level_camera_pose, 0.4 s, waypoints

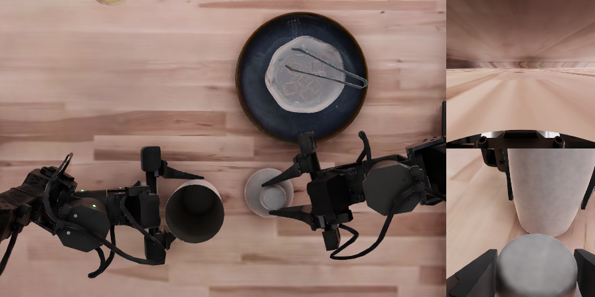R 94 648 -94, -89 39 -24, -26 1 97, 41. L -27 687 -103, 97 25 4, -4 0 100, 70. Camera 722, 2 100 -2, 100 -2 0
R524662227411539476474501597041 L493672224597525504496500600070

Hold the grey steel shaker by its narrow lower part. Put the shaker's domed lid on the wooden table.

R524663227411539476474502597025 L493672224597525504496500600064
